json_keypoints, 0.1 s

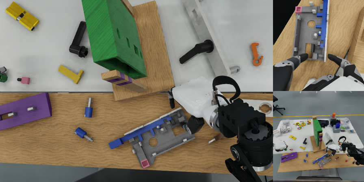R 320 -88 58, -38 35 -85, 80 58 -12, 38, tips -3 106 205, -4 165 212, -13 120 143, -34 125 144, -52 130 146. L 363 410 35, 8 5 -100, 64 -77 1, 35, tips 11 108 207, 12 163 212, 20 119 144, 41 125 145, 59 131 146. Camera 317 -162 859, 6 22 -97, 12 -97 -21
{"right": {"points": [365.9, -129.7, 160.7, 296.5, -104.8, 61.7, 343.4, -70.6, 54.6], "thumb": [-2.7, 106.3, 205.0], "index": [-4.0, 165.0, 211.9], "middle": [-12.8, 120.2, 143.4], "ring": [-33.8, 124.5, 144.4], "little": [-51.9, 130.4, 146.2]}, "left": {"points": [353.0, 404.3, 154.1, 380.5, 389.2, 35.1, 345.5, 431.6, 34.3], "thumb": [10.6, 107.6, 206.6], "index": [12.3, 163.1, 212.1], "middle": [20.2, 119.3, 143.8], "ring": [40.6, 125.4, 144.9], "little": [58.5, 130.7, 145.6]}}

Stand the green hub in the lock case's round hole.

{"right": {"points": [365.9, -129.6, 160.7, 293.4, -106.9, 62.1, 346.4, -68.3, 54.1], "thumb": [-2.7, 107.1, 204.9], "index": [-4.0, 164.3, 211.7]}, "left": {"points": [353.4, 404.2, 146.2, 380.1, 389.7, 27.1, 346.2, 430.8, 26.4], "thumb": [10.6, 108.0, 206.5], "index": [12.3, 162.7, 212.0]}}
